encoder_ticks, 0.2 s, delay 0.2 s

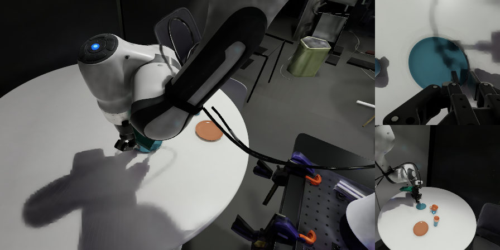R joints 4 39 7 -105 -33 140 33, 634 66 44, 5 -27 -96, -3 96 -28, 20. Camera 344 403 537, 28 -67 -69, -88 -46 9
2094,2497,2122,855,1677,3644,2427,20

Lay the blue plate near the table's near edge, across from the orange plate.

2089,2519,2139,888,1701,3612,2402,20
